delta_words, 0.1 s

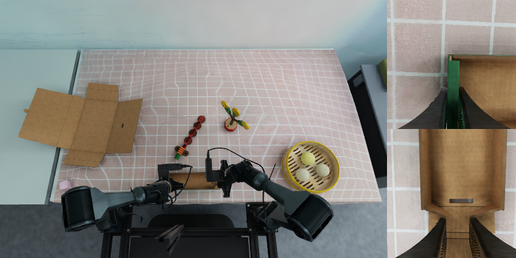R 102 984 131, -25 97 -2, -3 2 100, 20. L -115 996 123, 1 97 26, 100 -2 2, 9. Camera 1016, 0 94 35, 100 0 0

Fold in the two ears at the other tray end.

R left 2 down 1 away 4 tipaway 1 open 1 L close 9
